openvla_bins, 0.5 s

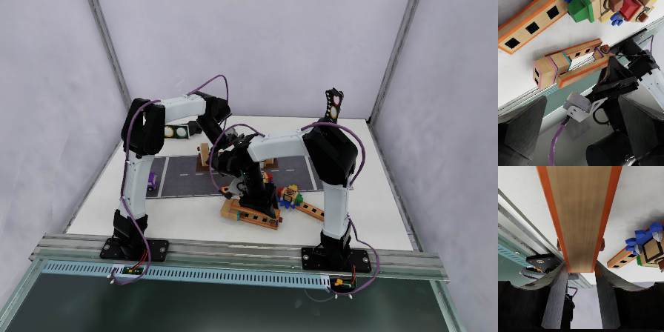R 74 145 932, 21 75 62, 32 -66 69, 31. L -55 1 1000, 54 80 27, 82 -45 -35, 87. Camera 819, -1 -73 -69

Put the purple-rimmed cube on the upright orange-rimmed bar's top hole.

118 126 134 133 122 136 0 128 128 128 128 128 128 255
